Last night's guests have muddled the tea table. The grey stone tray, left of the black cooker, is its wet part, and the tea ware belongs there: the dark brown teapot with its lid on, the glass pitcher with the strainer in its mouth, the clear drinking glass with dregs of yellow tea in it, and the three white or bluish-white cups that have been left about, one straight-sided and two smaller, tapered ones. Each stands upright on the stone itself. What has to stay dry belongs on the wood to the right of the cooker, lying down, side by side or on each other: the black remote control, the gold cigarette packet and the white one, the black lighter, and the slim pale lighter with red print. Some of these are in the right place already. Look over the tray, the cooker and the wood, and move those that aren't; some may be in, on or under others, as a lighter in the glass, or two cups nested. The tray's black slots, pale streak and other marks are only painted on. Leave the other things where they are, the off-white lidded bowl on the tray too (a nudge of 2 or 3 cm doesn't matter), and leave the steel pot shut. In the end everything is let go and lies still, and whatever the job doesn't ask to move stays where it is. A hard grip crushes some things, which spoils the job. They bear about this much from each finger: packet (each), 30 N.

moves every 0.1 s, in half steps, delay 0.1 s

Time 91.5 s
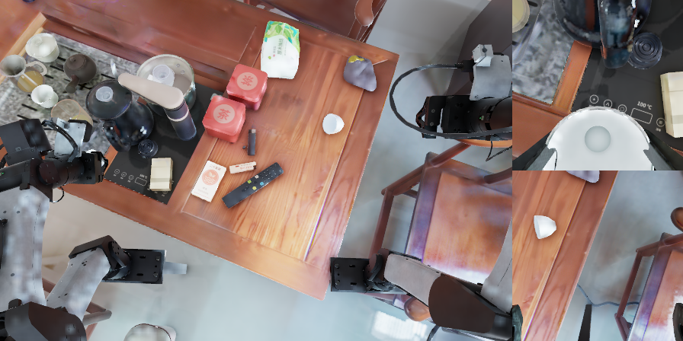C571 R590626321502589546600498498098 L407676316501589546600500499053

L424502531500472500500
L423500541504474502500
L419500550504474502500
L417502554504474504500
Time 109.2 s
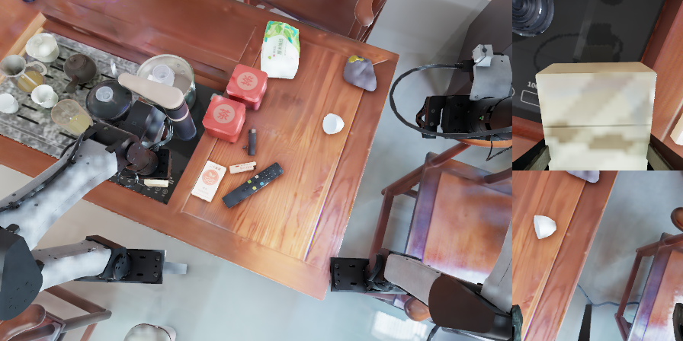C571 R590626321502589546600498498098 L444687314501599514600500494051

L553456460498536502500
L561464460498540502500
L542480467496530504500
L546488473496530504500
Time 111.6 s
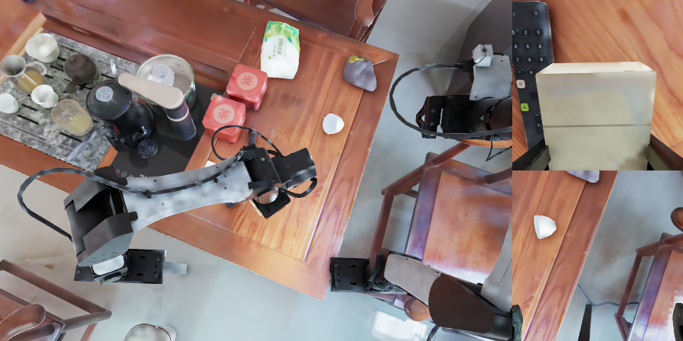C571 R590626321502589546600498498098 L513686296510599508557501418051

L538546495500506500500
L530546498
L526540500500504500500
L520542501
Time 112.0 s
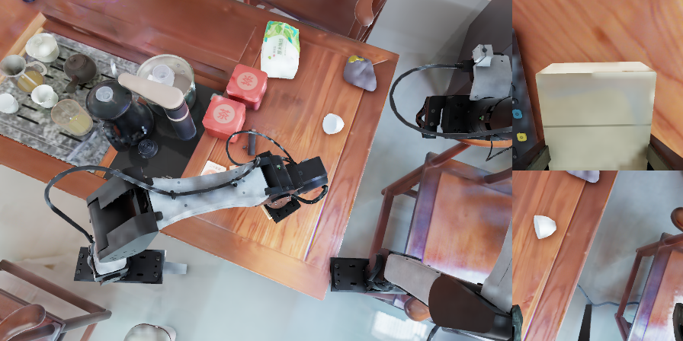C571 R590626321502589546600498498098 L518691294510599507554501416051

L516540503
L512536503
L508538501
L504540500
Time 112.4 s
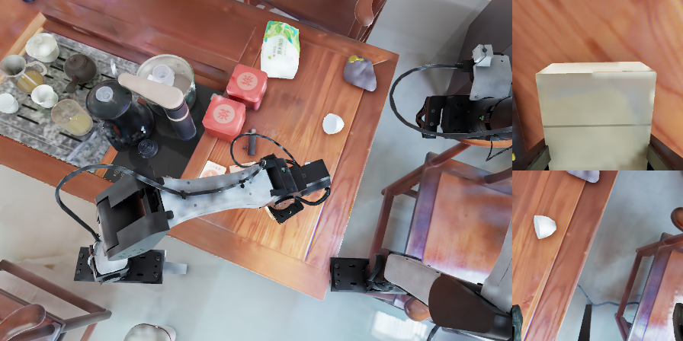C571 R590626321502589546600498498098 L520694295511599508554500416051

L500538500
L496542498
L492544497
L490546497498502506500
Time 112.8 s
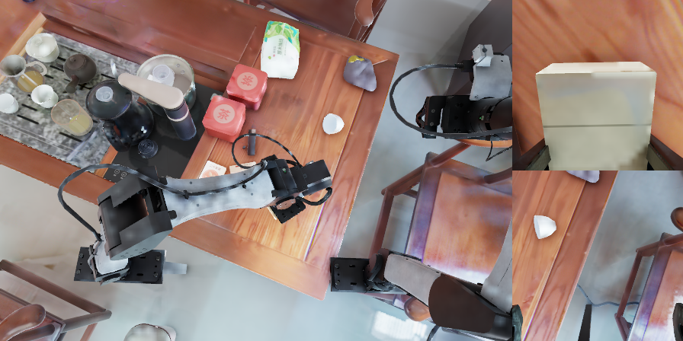C571 R590626321502589546600498498098 L522695295513599508554500416051

L490546497498502506500
L492542497498500506500
L492542497
L490538497498500506500
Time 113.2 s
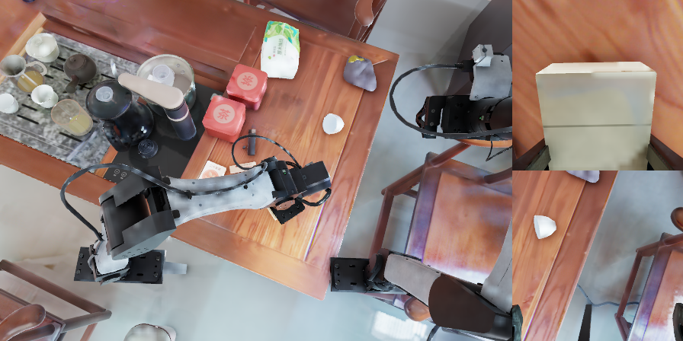C571 R590626321502589546600498498098 L522697295513599508554500416051

L490536497498500506500
L488534497496500506525
L488534497496500506525
L488534497498500506515
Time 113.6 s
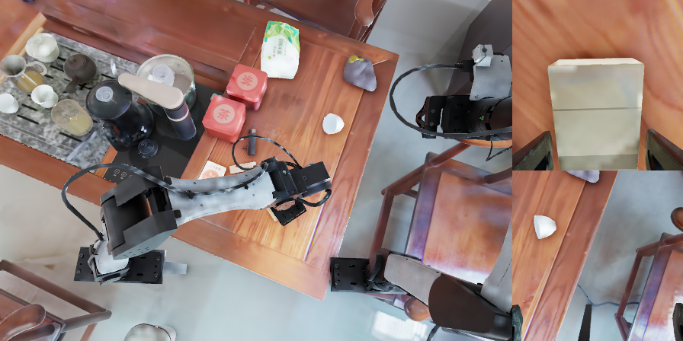C571 R590626321502589546600498498098 L522697295513599508554500416068

L488534497498500506500
L488530497498500506500
L494518498
L500506500
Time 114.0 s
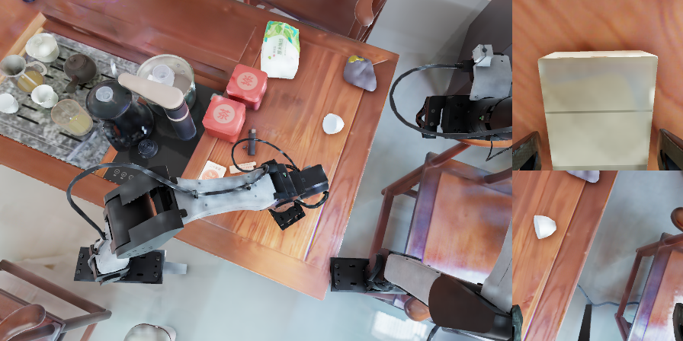C571 R590626321502589546600498498098 L520701294510599507554501416075

hold
hold
hold
hold
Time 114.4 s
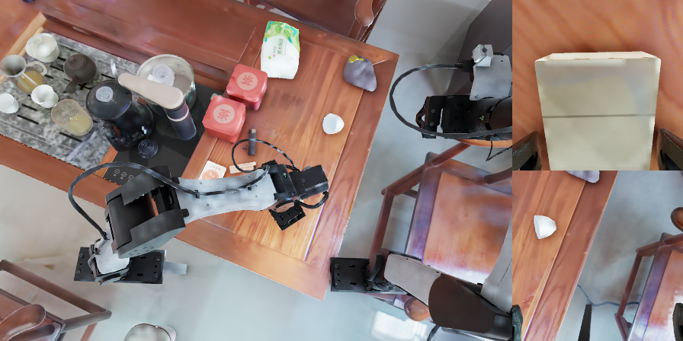C571 R590626321502589546600498498098 L521701294511599507554501416075

L496480498
L494464498
L492438499500502498500
L494410498502504494500
L507388522509504483500
L519376543514504475500
L526390562518506467500
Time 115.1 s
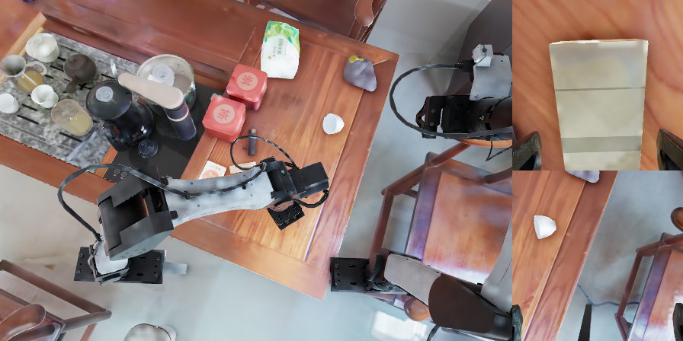C571 R590626321502589546600498498098 L520694294512599508552501415075

L527408578520508465500
L522432567518508469500
L528440566520512463500
L532442564523516458500
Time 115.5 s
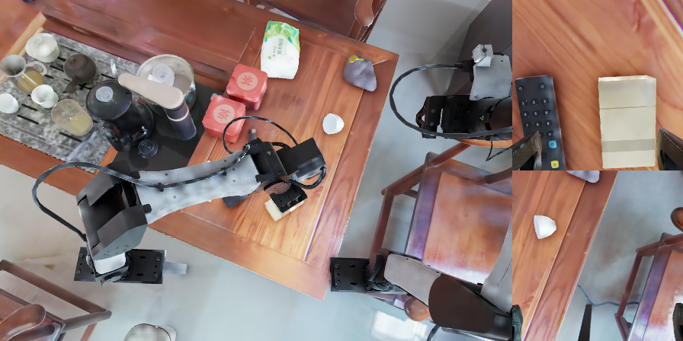C571 R590626321502589546600498498098 L522685304524596515550500414075

L539440568525520450500
L543434575528520444500
L549432575528522440500
L555432572528526438500
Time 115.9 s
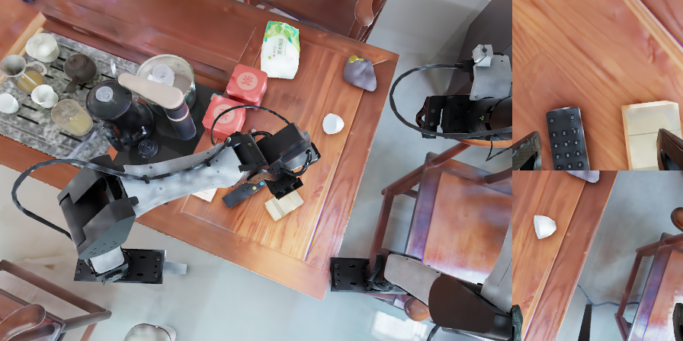C571 R590626321502589546600498498098 L524684313541589519544499410075

L559432572528526436500
L561432572528526436500
L563434574528528434505
L567438578528528434505
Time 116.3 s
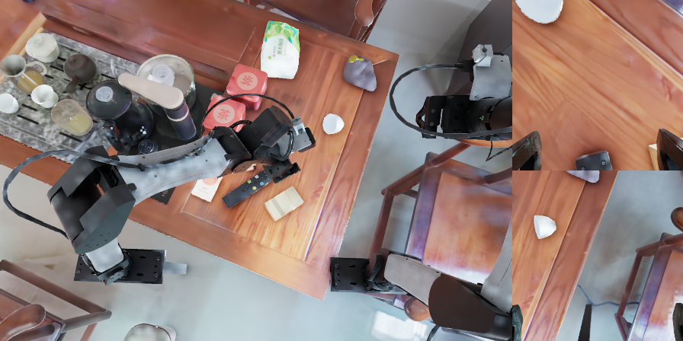C571 R590626321502589546600498498098 L528681323562575522536497407076

L568454582524526438500
L568468582520524445500
L558464564519522453500
L565450566519520455500
